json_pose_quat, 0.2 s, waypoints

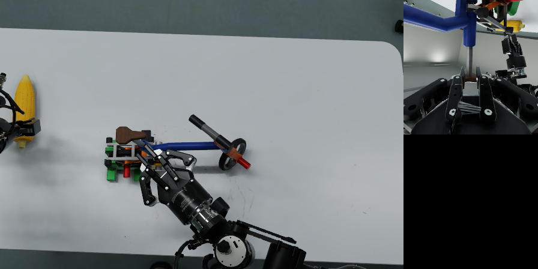R 384 88 188, 73 67 -14, -68 70 -22, 22. L 490 412 60, 50 3 -86, 7 -100 0, 71. Camera 158 -27 1044, 30 0 -95, 1 -100 0
{"right": {"position": [0.384, 0.088, 0.188], "rotation": [0.633, -0.351, 0.669, 0.168], "gripper": 0.022}, "left": {"position": [0.490, 0.412, 0.060], "rotation": [0.007, -0.965, -0.036, -0.260], "gripper": 0.071}}

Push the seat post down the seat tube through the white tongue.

{"right": {"position": [0.384, 0.088, 0.189], "rotation": [0.634, -0.352, 0.668, 0.169], "gripper": 0.023}, "left": {"position": [0.491, 0.414, 0.054], "rotation": [0.008, -0.965, -0.035, -0.259], "gripper": 0.072}}
